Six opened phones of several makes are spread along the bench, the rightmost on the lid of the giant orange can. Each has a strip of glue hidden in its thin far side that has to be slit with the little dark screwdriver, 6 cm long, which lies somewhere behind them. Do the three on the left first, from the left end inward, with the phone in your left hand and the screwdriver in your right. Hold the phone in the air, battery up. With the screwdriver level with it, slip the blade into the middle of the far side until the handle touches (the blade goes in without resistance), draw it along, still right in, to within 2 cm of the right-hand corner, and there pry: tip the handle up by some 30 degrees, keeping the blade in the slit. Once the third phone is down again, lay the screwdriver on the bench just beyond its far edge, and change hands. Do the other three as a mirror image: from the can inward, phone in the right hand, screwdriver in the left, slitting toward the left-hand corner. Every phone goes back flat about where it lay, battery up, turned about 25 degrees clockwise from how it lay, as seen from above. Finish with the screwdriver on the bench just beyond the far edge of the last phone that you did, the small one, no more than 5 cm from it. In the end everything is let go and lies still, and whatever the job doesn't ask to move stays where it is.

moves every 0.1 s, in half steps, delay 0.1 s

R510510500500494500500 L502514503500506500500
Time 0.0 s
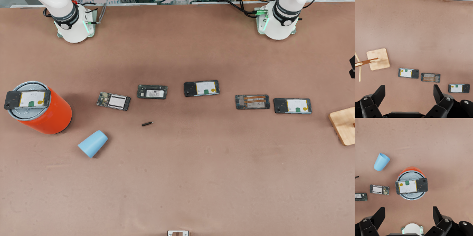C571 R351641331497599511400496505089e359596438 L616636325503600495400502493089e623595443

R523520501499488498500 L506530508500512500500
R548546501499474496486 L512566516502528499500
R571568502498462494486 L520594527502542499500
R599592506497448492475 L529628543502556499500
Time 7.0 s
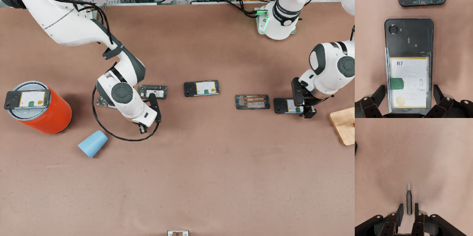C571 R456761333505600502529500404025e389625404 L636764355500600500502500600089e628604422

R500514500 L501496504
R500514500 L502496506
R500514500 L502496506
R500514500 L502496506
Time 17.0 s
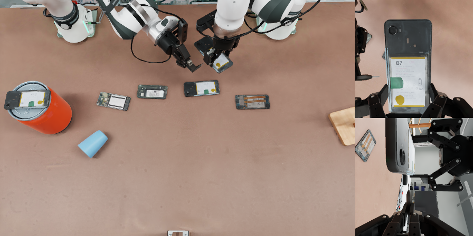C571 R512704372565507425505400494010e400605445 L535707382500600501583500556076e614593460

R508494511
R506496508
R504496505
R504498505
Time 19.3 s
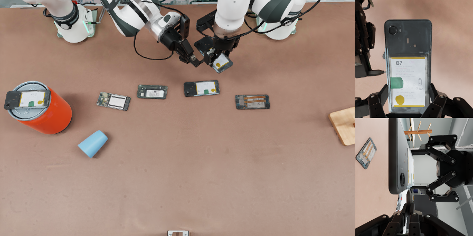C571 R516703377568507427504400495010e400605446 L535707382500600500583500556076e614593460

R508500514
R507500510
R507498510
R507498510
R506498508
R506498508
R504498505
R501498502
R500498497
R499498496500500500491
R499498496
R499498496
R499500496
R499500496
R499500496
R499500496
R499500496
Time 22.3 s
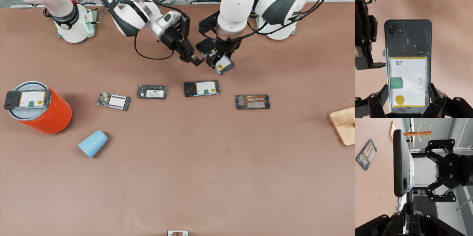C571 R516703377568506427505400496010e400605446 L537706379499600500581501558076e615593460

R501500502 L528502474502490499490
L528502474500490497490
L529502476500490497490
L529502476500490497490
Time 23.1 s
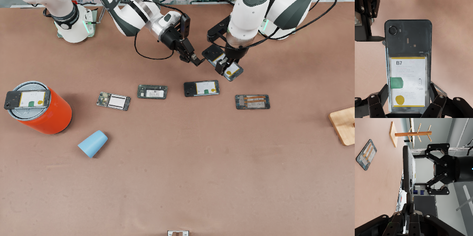C571 R516703377568506427504400496010e400605446 L545706372499600500576501565076e615593459

L521504485500494497490
R497500500 L513504490
R496502498 L509504496
R496500498 L508504497
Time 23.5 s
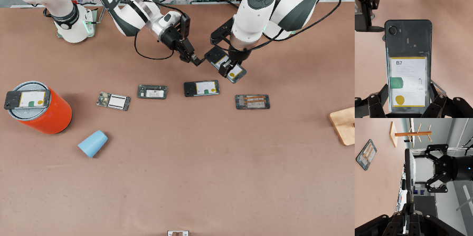C571 R516703377568506427504400496010e400605446 L547706370498600501574501567076e616593459

R495500496 L508504497
R495500496497500502491 L508504497
R496498498492500506491 L506504498
R496494498486500511491 L506504498
R496490498479500515491 L503504500
R497488500475502516491
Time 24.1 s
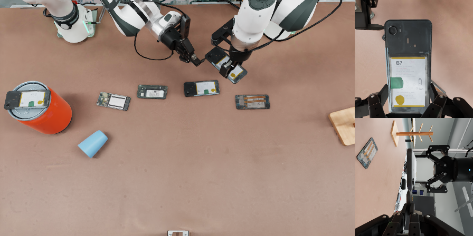C571 R516703377568506427508400499010e400605446 L548706370498600501574501567076e616593459

R497486500473502517491
R497486502473502517491
R498488504473502517491 L502502496
R498488507473502517491 L504502495
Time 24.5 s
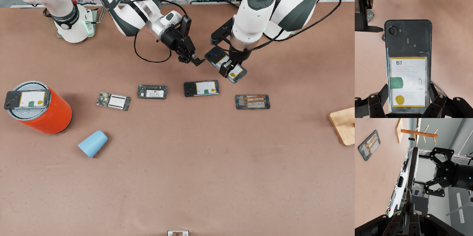C571 R517701377568504427518402511010e401605446 L548706371499600501574500568076e616593459

R498488507473504517491 L502502496
R496488505473504517491
R496488505473506517491
R495488506476506518491
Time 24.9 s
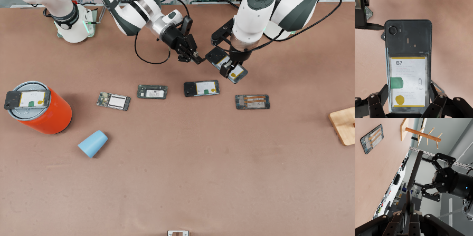C571 R518700378569501427527407523010e401605447 L548706370500600501574500567076e616593459

R495488506476506518491 L496502498
R495488506481506514491 L496502498
R494488505484506509491 L496500498
R492490503489506506491 L496500498
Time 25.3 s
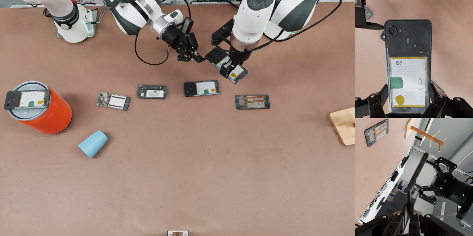C571 R518699378569500427535412533010e401605447 L548707370500600501574499567076e616593459

R492492503494506502491e504498519 L495498496
R491494502496506501491e504498519 L495498496
R491494502497506500491 L495498496
R492496503499506498491 L496500498
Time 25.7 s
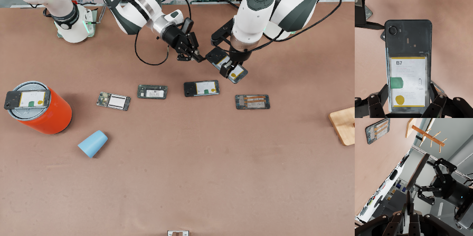C571 R518698378568499427537414536010e402605448 L548707370500600501574499567076e616593459

R494496502
R494496502
R496498501
R494498499
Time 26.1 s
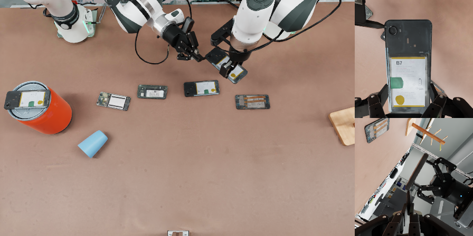C571 R518698379567498426537414535010e402605450 L548707370500600501574499567076e615593458

R496500501
R496500501
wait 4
R494498499
R492494496
R484490489
R477486482503500498491
R467488469513502488491 L504502502
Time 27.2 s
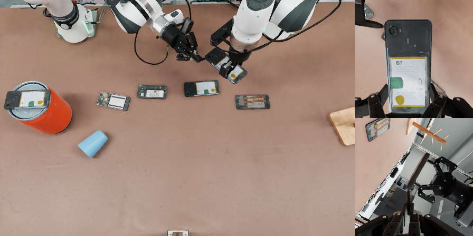C571 R517698378566498425537414535010e402605450 L548707370500600500574500567076e615593458

R460490460523504478491 L507502500
R456502448539506466491 L529514496500496500490
R455514439551508458491 L550526490500494500490
R451520427552510456491 L590548483500488500490
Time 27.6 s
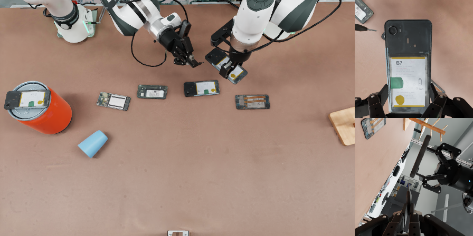C571 R512699372563499422528407524010e401605448 L549707369500600501573500568076e616593458

R447522418549512456491 L623564478500484500490
R435516406539514466491 L651576475499484498490
R429512398530516473491 L664580476499484498490
R429506398520516483491 L667580476499484498490
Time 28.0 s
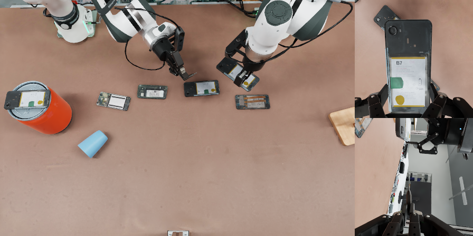C571 R501703357555505417508400500010e400605444 L567718364499600501565500576076e617593456

R433502403513514490491 L665580477499484498490
R450500425508510494491 L663582479499484498490
R466498443506506495491 L661584478499484498490
R486496468506500495491 L661584478500484500490
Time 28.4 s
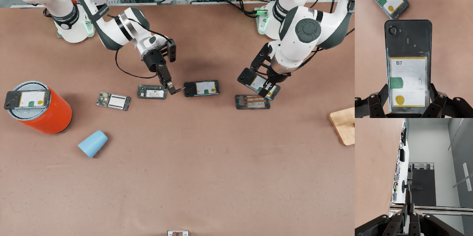C571 R491704345548505412505400497010e398605442 L589728360500600500558500582076e620593453

R500498483506498495491 L658586478502484499490
R508498491506496495491 L655586477502486499490
R510498493506494498491 L652586477502486499490
R510498493506494498491 L637586480502490499490
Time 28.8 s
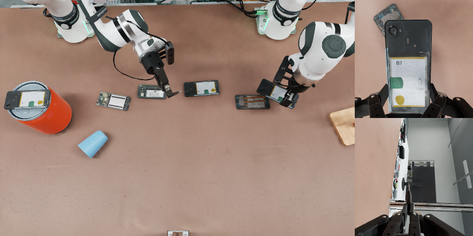C571 R489703343547505412504400496010e398605441 L612740355500600500548500587076e622595443

R510496493506496498491 L625586480502492499490
R508494491503496498491 L596580481
R505494494 L573574484
R503496498 L546564488
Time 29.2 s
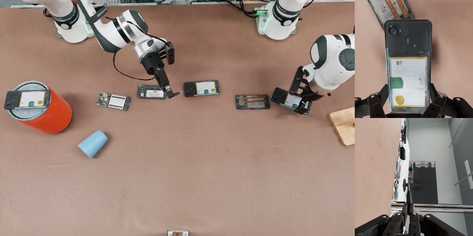C571 R490703342548507412504400494010e397605441 L630752353500600500543500590076e625599431

L530554493
R502500503 L518538497
R502498503 L510528500
R500498503 L507514502
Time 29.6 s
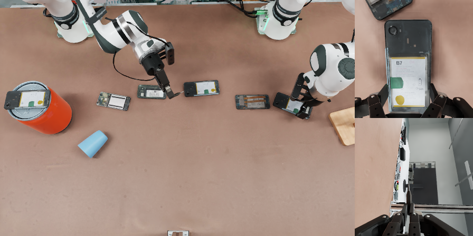C571 R490703342548507413503400494010e397605440 L634761351501600501544499590076e627604423

L507506502
L505502504
L506500505
L506500505
L506500505
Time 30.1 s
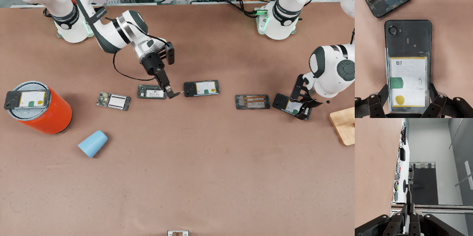C571 R491703342548507413503400494010e397605440 L635762351501600501544499590076e627605421

L505500506
L501500504
L498500504498498501514
L496500505498498501513
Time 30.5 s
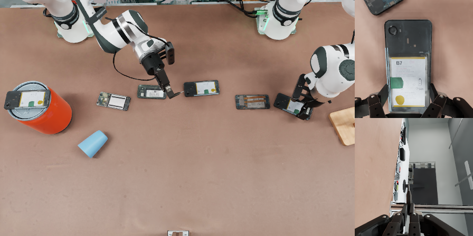C571 R491703342548507413503400494010e397605440 L636762351500600500544499590076e627605421

L496500505500500500513
L498500507500500500509
L498500507
L499500506
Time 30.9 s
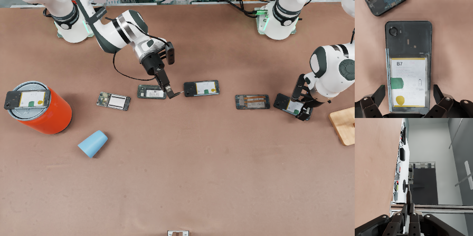C571 R491703342548507413503400494010e397605440 L635762351500600500544500590089e627605421

L501500504
L500498503
hold
hold
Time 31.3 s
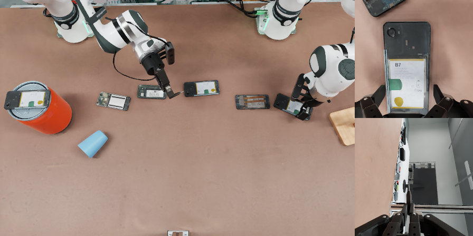C571 R490703342548507413503400494010e397605440 L635763351500600500544500590089e627605421

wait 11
L500488500
L500480500
L491464504500496500500
L483452507
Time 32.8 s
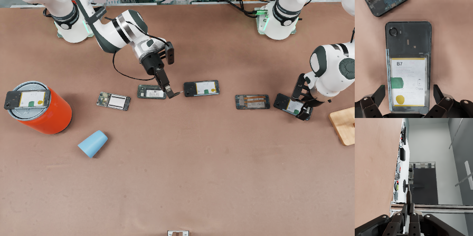C571 R490703342548507413503400494010e397605440 L635761351500600499544501590089e627604422

L449448515503484500500
L419448522503476500500
L374462528504464499500
L345478535504456499500
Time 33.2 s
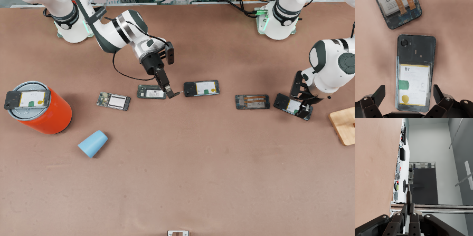C571 R490703342548507413503400494010e397605440 L628755351499600498536502593089e625601428

L331494538504452499500
L334504538503452498500
L368520533503458498500
L399534528502466496500
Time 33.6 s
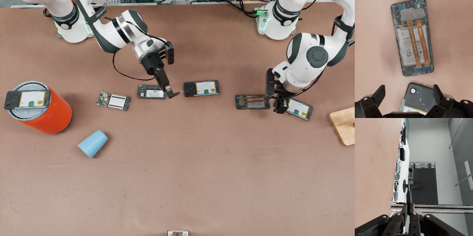C571 R490703342548507413503400494010e397605440 L601753357498600499512501599089e618599432

L444548519502478496500
L474564509502486496500
L496566501502492496500
L502562496
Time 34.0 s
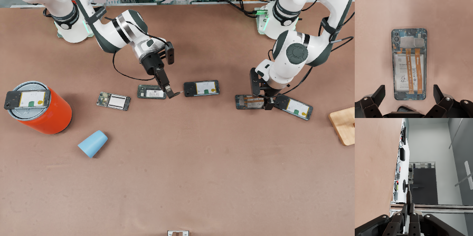C571 R490703342548507413503400494010e397605440 L591756362499600500499500600089e614600431

L502548493
L502534489
L500524487
L501520484
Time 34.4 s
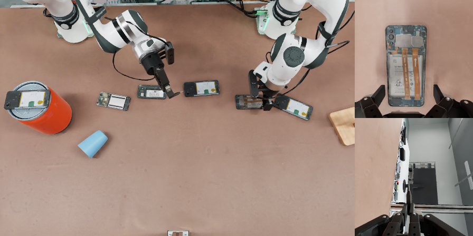C571 R490703342548507413503400494010e397605440 L591761363499600500498500600089e613602428

L501520484
L501520484
L499518486
L500516487
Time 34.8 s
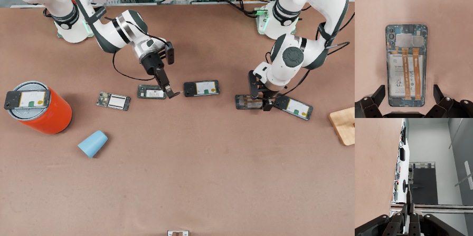C571 R490703342548507413503400494010e397605440 L591761362500600500498500600089e613602427

L498512491
L498506494
hold
L498496501
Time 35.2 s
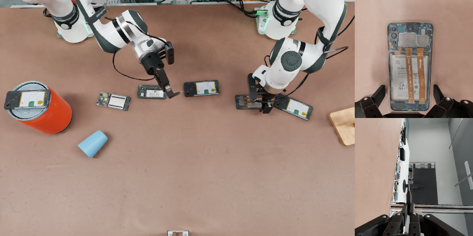C571 R490703342548507413503400494010e397605440 L591764361500600501498499600089e612604424

L500494503
L501494504
L502494503
L502494503
L502494503
L501494504
L501494504
L501494504
L501494504
L501494504
L501494504
L501496504
L502496506
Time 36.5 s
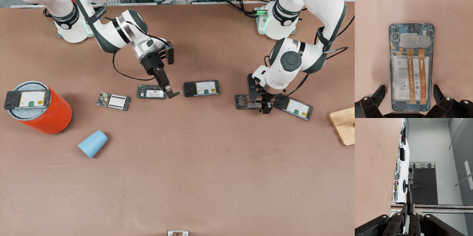C571 R490703342548507413503400494010e397605440 L591763360500600500498500600089e612604424

L501498504
hold
hold
hold
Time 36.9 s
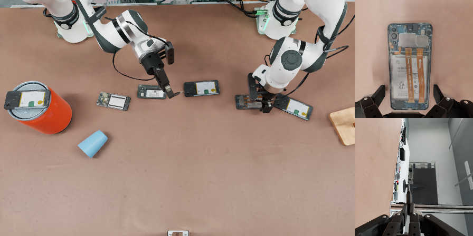C571 R490703342548507413503400494010e397605440 L591763361500600500498500600089e612603425

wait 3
L500502500500500500491
L500502500500502500491
L500502500500500500489
hold
hold
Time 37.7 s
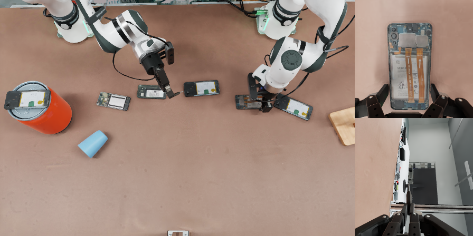C571 R490703342548507413503400494010e397605440 L591763361500600500498500600078e612603425

hold
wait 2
L500500500500500500494
L500500500500500500495
L500500500500500500467
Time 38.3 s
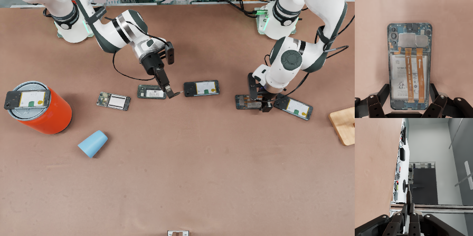C571 R490703342548507413503400494010e397605440 L591763361500600500498500600073e612603425

L500500500500500500472
L500500500500500500472
L500500500500500500472
L500498500
L500496500
L496480501
L494466502500504500490
L474436509500514500490
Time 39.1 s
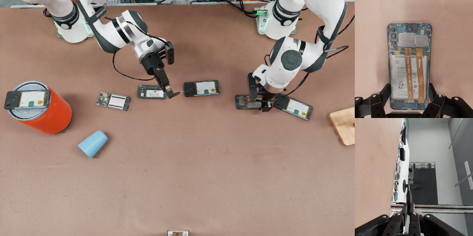C571 R490703342548507413503400494010e397605440 L591763361500600500498500600073e612603426

L456410515500522500490
R504502502 L426384528500538500490
R505502504 L403370537498552501490
R518502521500496500491 L385362546498562501490
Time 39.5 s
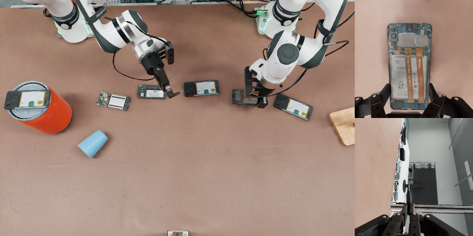C571 R490703343549507413503400494010e397605441 L583753363501600501510499599073e613599433

R532502536500492500491 L376362552498566501490
R554502562500488500491 L372366552500568503490
R568502582500484500491 L367368549501568504490
R572502591500482500491 L360368546504568505490
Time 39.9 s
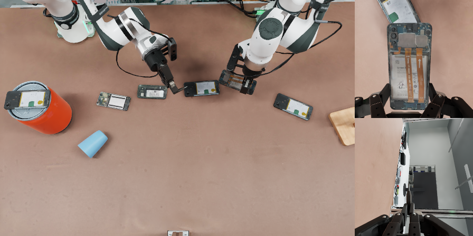C571 R496703349552507415503400494010e398605442 L566734371503600499543500590073e614594449

R571504592500482500491 L357370546505568506490
R558504582500484500491 L365380543505564506490
R549504573500486500491 L373392540506558505490
R540504560500488500491 L401416531508544507490
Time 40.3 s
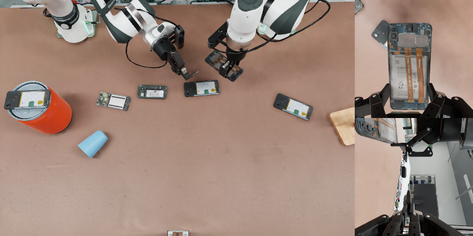C571 R507703363561507421504400494010e399605445 L547716378503600497571500571073e616593459

R535502551500490500491 L421436524508534507490
R525502537498492501491 L448460514508520507490
R519502526498494501491 L464476509509512506490
R511502512 L473486507509508506490
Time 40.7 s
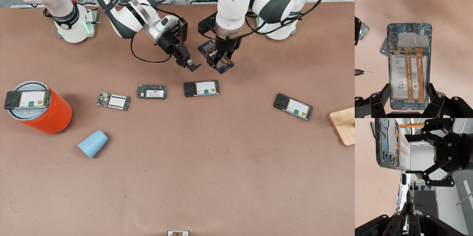C571 R512703372565507424504400494010e400605446 L538708380503600496581500559073e615593460

R505504504 L476488508509506506490
R503504500 L475488506508504507490
R502504499 L475488506508504507490
R502504499 L478490504508502507490
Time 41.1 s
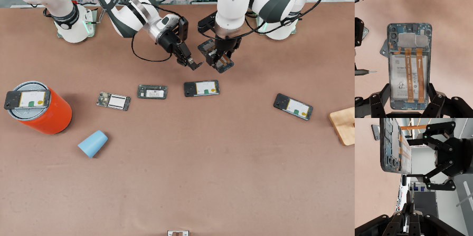C571 R513703373566507425504400495010e400605447 L538707381502600497582500557073e615593460

R502504499 L484494502505502504490
R502504499 L490500500
R502504499 L494504499
R502504499 L496508498
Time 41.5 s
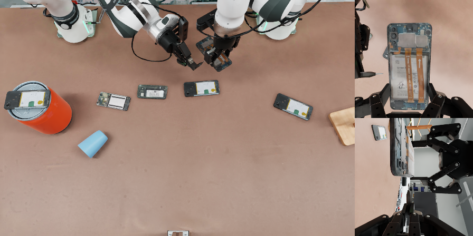C571 R513703373566507425504400495010e400605447 L536706382500600499583500556073e615593460

L498508497
L498506497
L498502497
hold
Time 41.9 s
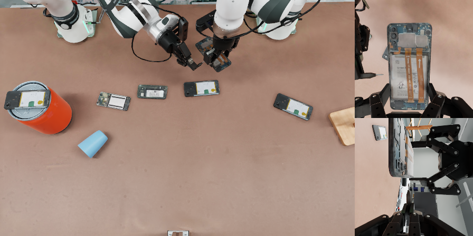C571 R513704373566507425505400495010e401605447 L535707382501600500583499556073e615593459

hold
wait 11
R505498504
R506498508
R509500516500496500491
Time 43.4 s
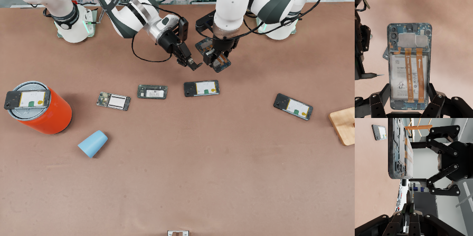C571 R513703373566506425504400495010e401605447 L535707381500600500583499556073e614593459

R512500523
R515500526500496500491
R514500529500494500491
R512500526
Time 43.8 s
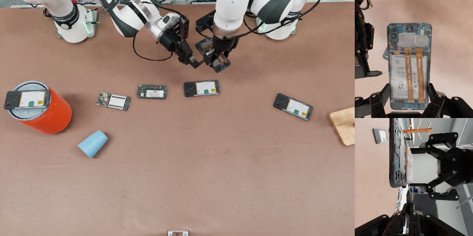C571 R515703376567506426504400495010e401605447 L535707381500600500583499556073e614593459

R512500523
R510500520
R509500518
R506500515
